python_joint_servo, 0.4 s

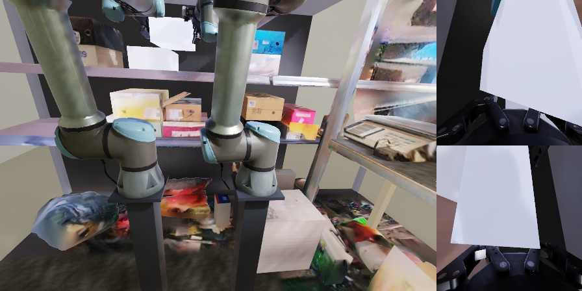R joints 98 -104 106 -163 -83 94, 545 42 183, 91 26 -33, 35 -1 94, 72. L joints 89 -101 96 -144 -108 -88, 581 251 184, 80 -31 -50, -52 3 -85, 72. Camera -565 -1 -2, 93 -10 -36, -8 -100 5
right.servo_j([1.712, -1.811, 1.851, -2.843, -1.450, 1.644])
right.gripper.move(0.072)
left.servo_j([1.561, -1.755, 1.675, -2.514, -1.879, -1.537])
left.gripper.move(0.072)

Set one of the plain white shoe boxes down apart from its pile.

right.servo_j([1.628, -1.849, 1.874, -2.821, -1.361, 1.613])
left.servo_j([1.472, -1.781, 1.689, -2.515, -1.803, -1.585])
